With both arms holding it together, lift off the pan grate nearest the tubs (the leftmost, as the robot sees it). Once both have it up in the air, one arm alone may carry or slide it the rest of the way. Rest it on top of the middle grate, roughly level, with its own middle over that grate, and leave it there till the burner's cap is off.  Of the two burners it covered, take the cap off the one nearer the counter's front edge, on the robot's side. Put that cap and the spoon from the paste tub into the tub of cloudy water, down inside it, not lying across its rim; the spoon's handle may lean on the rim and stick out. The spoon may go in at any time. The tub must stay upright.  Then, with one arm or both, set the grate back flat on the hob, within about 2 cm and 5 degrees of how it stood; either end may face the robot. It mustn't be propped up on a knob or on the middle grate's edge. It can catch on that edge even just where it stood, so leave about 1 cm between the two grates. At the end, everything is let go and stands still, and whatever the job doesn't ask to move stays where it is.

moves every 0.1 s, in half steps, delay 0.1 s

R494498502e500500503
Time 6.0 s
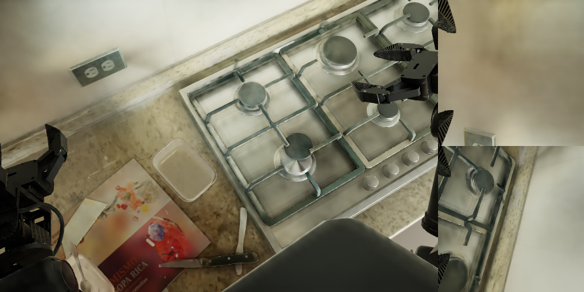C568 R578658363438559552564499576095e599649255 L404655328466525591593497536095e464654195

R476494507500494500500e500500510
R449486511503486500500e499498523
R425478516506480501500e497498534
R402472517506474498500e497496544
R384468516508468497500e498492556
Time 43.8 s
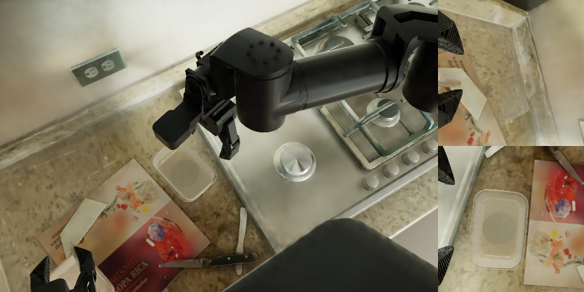C568 R498674323491599490426500568080e583601322 L423679267456554572590523537049e478633142

hold
hold
hold
R506502505e504498499
R516508523499500498500e512496499
R534518552501504494500e522492499
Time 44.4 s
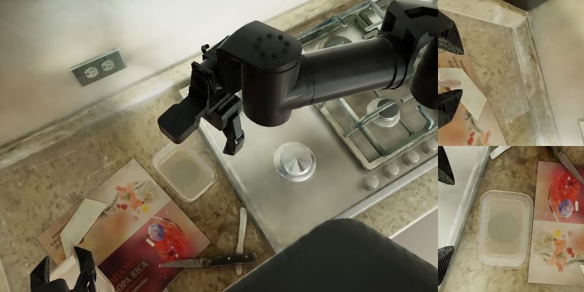C568 R499674325491599489426500567080e586600322 L423679267456554572590523537049e478633142

R557528577503508493500e533486499
R578534597503508493500e544482496
R601534612503512490500e551480493
R622534622503514490500e555478491
R641530623503514493500e561474486
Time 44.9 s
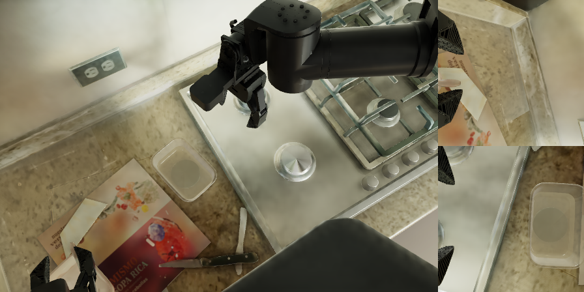C568 R516681346496600491429503570080e595596321 L423679267456554572590523537049e478633142

R661524621503516493500e565474484
R675516614503518493500e564474479
R686510601502520496500e563474475
R692502585503520498500e564474472
R692494568504518499500e560476470
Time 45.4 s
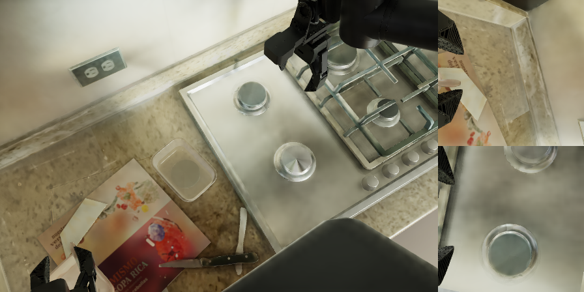C568 R556686372498600493438505578080e610590316 L423679267456554572590523537049e478633142

R683488552503518500500e554480469
R670484537503518500500e547482469
R648482523506516501500e541484471
R621482512506512501500e533488474
R591486507503510500500e523492481
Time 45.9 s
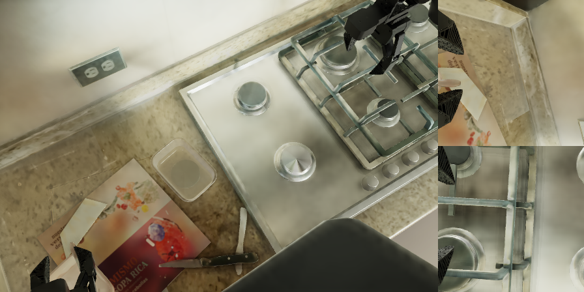C568 R597682382496600496448501585080e622585309 L423679267456554572590523537049e478633142

R554492504501506502500e512496489
R523498501e505498497
R507500500
hold
hold
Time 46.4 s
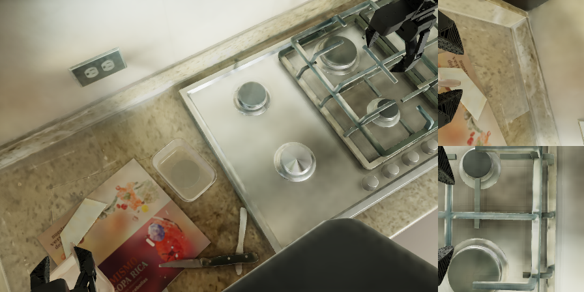C568 R606681382495600497451500587080e625584307 L423679267456554572590523537049e478633142

hold
hold
R500506500500500500460
R500512500500500500460
R502516499500500500461
R502516499499500498478
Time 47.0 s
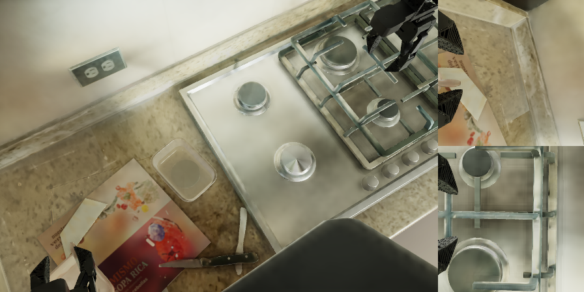C568 R606682383495600497451500587051e625585307 L423679267456554572590523537049e478633142

R502516499499500498492
R499514498
R499512498
R500512500
R500512500
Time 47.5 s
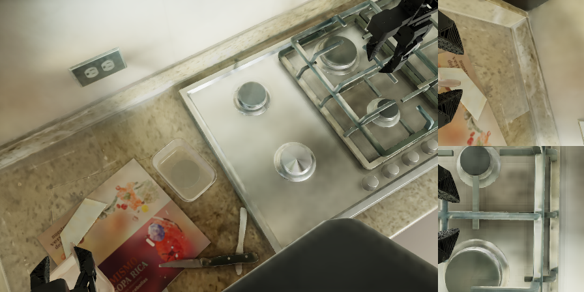C568 R606685383495600497451500587037e624586308 L423679267456554572590523537049e478633142

R500512497
R499512498
R500512500
R500512500
R502512499
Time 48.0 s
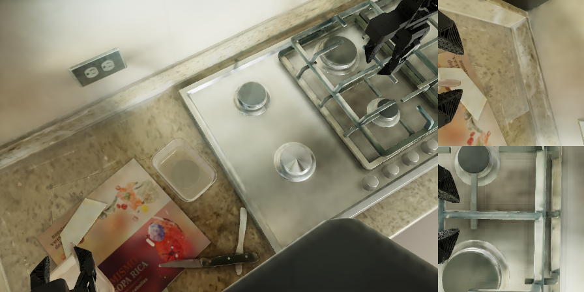C568 R606687383495600497451500587037e623586309 L423679267456554572590523537049e478633142

R500512497
R500510497
R499506498
hold
hold
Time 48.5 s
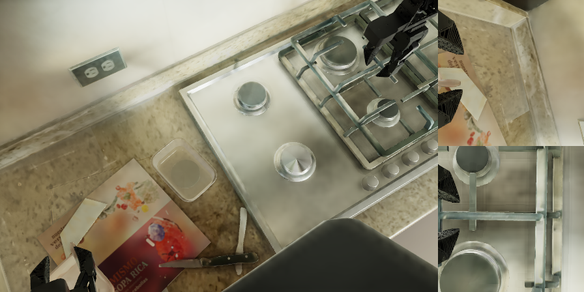C568 R606689382495600497451500587037e622587309 L423679267456554572590523537049e478633142

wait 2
R500502500500500500463
R500502500500500500463
R500500500500500500472
R500500500500500500490
R500500500500500500491
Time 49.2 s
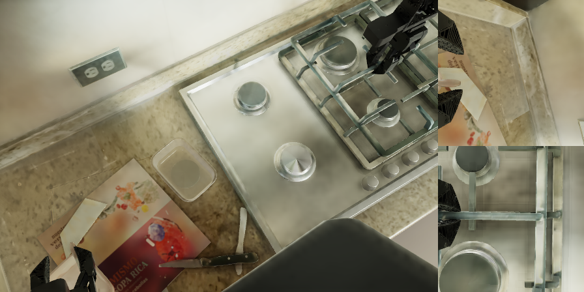C568 R606689383496600497451500587010e623587308 L423679267456554572590523537049e478633142

R500500500500500500491
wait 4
R494476492
R487450482
R469430463
R451422451
R463448468
R485474496
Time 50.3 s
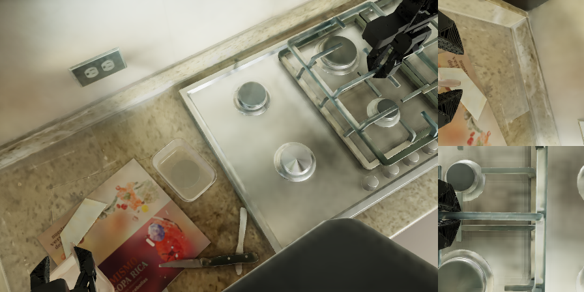C568 R601679372497600495451502587010e631582302 L423679267456554572590523537049e478633142

R502488510
R500488510
R497488510
R497490510
R497492507
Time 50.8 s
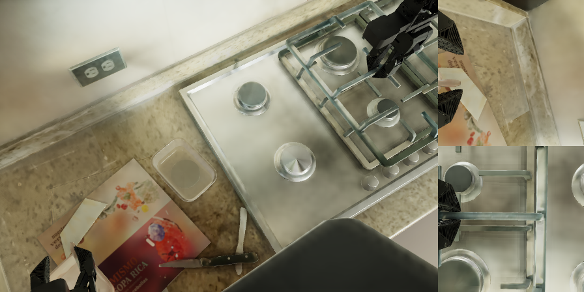C568 R600678372496600496451501587010e632581300 L423679267456554572590523537049e478633142

R498496504
R498496504
R498498501
hold
hold
